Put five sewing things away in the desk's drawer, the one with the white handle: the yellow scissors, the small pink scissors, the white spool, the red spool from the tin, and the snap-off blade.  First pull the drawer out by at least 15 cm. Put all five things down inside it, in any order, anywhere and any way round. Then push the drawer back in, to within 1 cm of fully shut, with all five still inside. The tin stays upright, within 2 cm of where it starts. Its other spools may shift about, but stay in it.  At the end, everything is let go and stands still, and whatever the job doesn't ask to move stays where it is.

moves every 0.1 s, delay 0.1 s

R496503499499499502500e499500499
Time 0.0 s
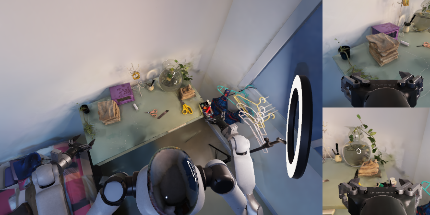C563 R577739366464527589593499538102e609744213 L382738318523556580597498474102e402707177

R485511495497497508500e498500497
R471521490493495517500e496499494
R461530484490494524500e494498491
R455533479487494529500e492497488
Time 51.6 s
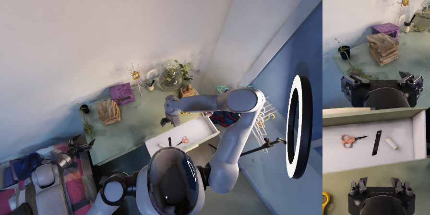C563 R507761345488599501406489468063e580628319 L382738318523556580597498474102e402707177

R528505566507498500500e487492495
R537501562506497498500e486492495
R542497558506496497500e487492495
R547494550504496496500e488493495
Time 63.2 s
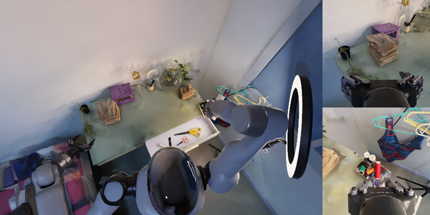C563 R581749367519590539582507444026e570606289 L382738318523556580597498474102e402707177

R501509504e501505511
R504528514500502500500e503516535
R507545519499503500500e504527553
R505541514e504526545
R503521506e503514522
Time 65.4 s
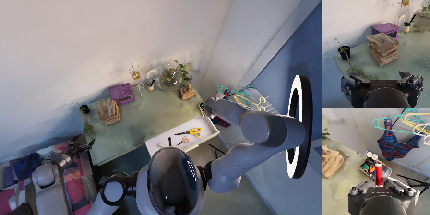C563 R576741364520590538580507441017e577604279 L382738318523556580597498474102e402707177

R478481480
R492493494
hold
hold
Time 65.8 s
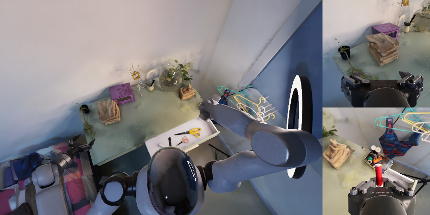C563 R569734358520590538581507441017e581603269 L382738318523556580597498474102e402707177

hold
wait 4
R504507497496500499490e498501507
R512524487486498495490e492503527
R525541475474497490490e484509551
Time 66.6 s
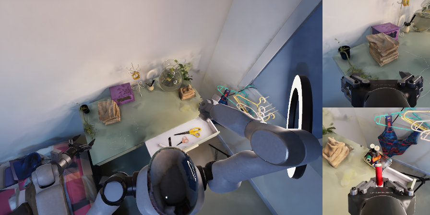C563 R569735357520591536581506442017e581603270 L382738318523556580597498474102e402707177

R535547467467496487490e478516566
R538542467466494487490e477522568
R535532472471494488490e480524558
R525519484482496492490e486519538
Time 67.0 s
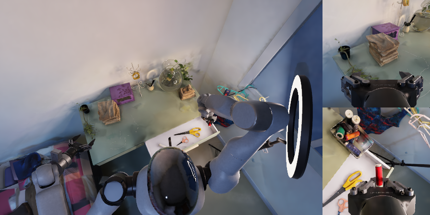C563 R581752342532595496583470453017e574608293 L382738318523556580597498474102e402707177

R511508495493499496490e493509517
R504501500
hold
hold
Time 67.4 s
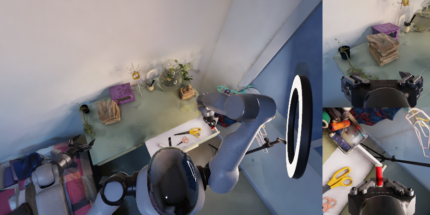C563 R587757338539590482582457462017e572613303 L382738318523556580597498474102e402707177

hold
R500509503e499506509
R500533505e497519529
R499560503e494536548
R500574497e492548556
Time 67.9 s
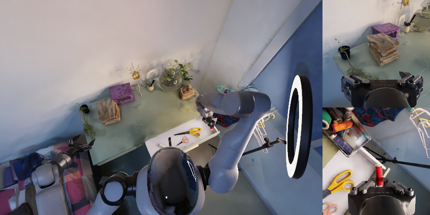C563 R587766340539590484582457461017e571618309 L382738318523556580597498474102e402707177

R500571493e493550549
R501549493e495537532
R500522496e498517514
R500505500
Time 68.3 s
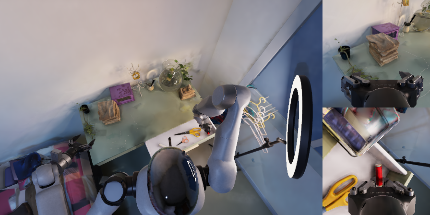C563 R587789338539590482582457461017e569633326 L382738318523556580597498474102e402707177

hold
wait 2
R499500501500499501516
R499500501500500501516
R500500500499500500513
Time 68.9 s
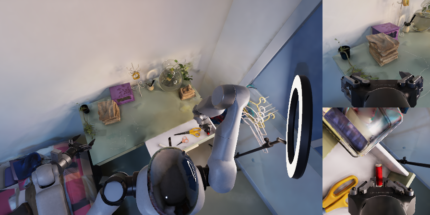C563 R587789338539590483582457462023e569634326 L382738318523556580597498474102e402707177

hold
hold
hold
hold
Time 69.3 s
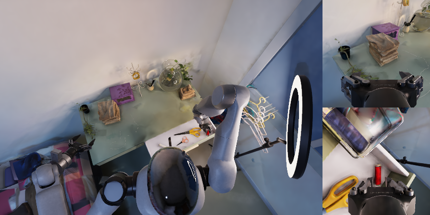C563 R587789338539590482582457462031e569634326 L382738318523556580597498474102e402707177

R500480499
R500460500
R500449502e527466464
R500449501e533469463
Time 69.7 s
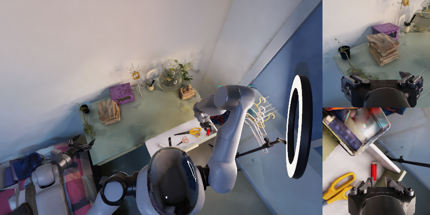C563 R587779338540590481582456463031e570627320 L382738318523556580597498474102e402707177

R486461491501501502468
R477471482501500501468
R485485485500499500479
R495495496e507497494
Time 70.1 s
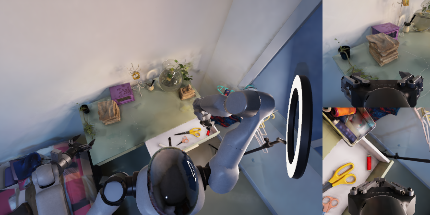C563 R582765334539590482582457462001e576618309 L382738318523556580597498474102e402707177

Re509501499
hold
hold
hold
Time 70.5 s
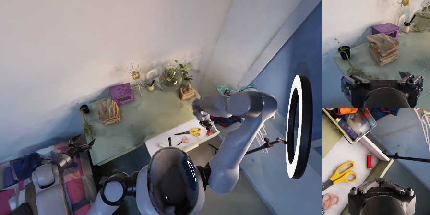C563 R582764334539590482582457462000e577618308 L382738318523556580597498474102e402707177

R487502492499500502500e500500500
R455508471495498507500e496501503
R423511442490495513500e490503506
R411508418487492515500e486503508
R420500407485491513500e485504509
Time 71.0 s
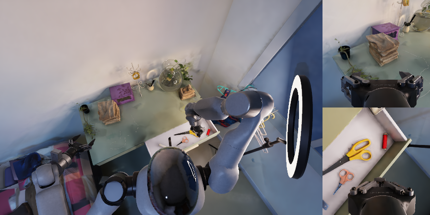C563 R559767319527593475588465468000e575618309 L382738318523556580597498474102e402707177

R441494413486492509500e486505509
R467494442491495505500e490503506
R489497475496497502500e496501503
R498500494
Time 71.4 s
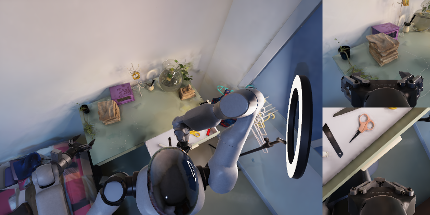C563 R537766291519591463594472480000e571620312 L382738318523556580597498474102e402707177

hold
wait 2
R500513500
R500525500
R502530499e505535534
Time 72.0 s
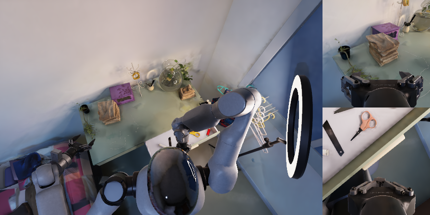C563 R537769290518591463594473481000e570622315 L382738318523556580597498474102e402707177

R501530500e513541536
R493518506502501503500
R489507516507501505500
R487501522509501505500e521505500
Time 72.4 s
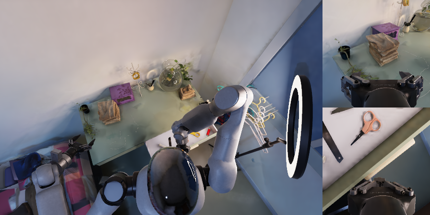C563 R536779292517592465595475480000e573633325 L382738318523556580597498474102e402707177

R488500522510500505500e524508501
R485501525510501506500
R486501524510500506500
R487501524510500506500
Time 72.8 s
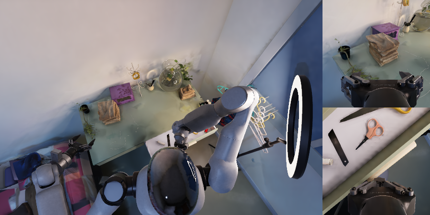C563 R532779301512597478596483477000e579634324 L382738318523556580597498474102e402707177

R486501526510501506500e508500498
R487500525510501505500e506500499
R487500525510500505500
R487501524510500506500
